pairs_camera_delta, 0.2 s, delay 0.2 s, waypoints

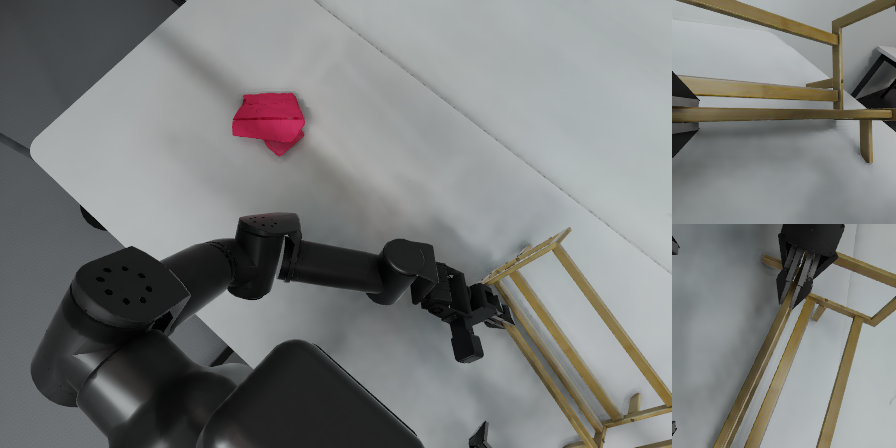R 332 390 843, 34 -58 74, 90 42 -9, 107. L 355 201 944, 81 39 45, -59 51 62, 12. Camera 1052, 0 -22 -98

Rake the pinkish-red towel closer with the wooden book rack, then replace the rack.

L: position x=+4 y=+7 z=+3 rotation rx=-0.7 ry=+0.5 rz=-0.3 grip=-12
